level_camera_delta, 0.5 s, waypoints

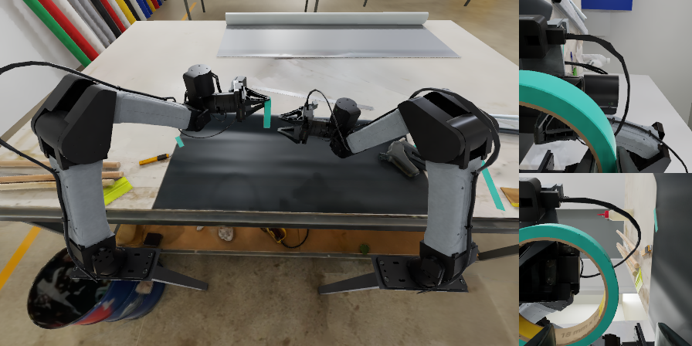R 71 422 484, -98 -1 18, -1 100 1, 55. L 13 344 495, 99 2 11, 2 -100 3, 11. Camera 557, -1 83 56, 100 1 0

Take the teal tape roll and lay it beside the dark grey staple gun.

R458504509497500501499 L499498500500500500489
